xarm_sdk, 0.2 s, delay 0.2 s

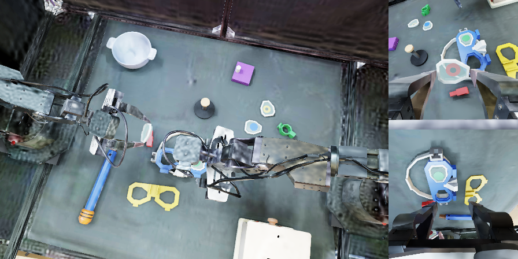R -30 -16 137, -9 45 -89, -100 -5 8, 49. L 29 146 127, 6 -80 -60, -97 10 -22, 49. Camera -101 -10 727, 26 5 -96, 21 -98 1
right.set_servo_cartesian([-29.6, -15.6, 137.0, 175.0, 27.2, -89.4])
right.set_gripper_position(689)
left.set_servo_cartesian([28.7, 145.8, 127.2, -160.0, -50.1, -111.4])
left.set_gripper_position(686)

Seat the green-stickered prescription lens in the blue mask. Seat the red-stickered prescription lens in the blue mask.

right.set_servo_cartesian([-64.9, -39.1, 159.2, 167.6, 61.8, -98.0])
right.set_gripper_position(710)
left.set_servo_cartesian([-42.8, 79.4, 148.8, -111.1, -33.0, -169.9])
left.set_gripper_position(93)
